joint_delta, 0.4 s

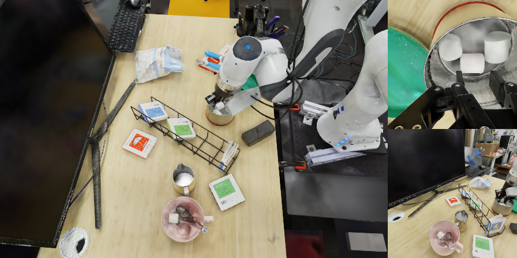R joints 7 8 -16 -152 -30 169 72, 447 -68 64, 14 -17 -97, 79 62 0, 38. Camera 497 466 854, 3 -46 -89, -100 -8 0

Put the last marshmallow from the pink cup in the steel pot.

R502462506490512470489499
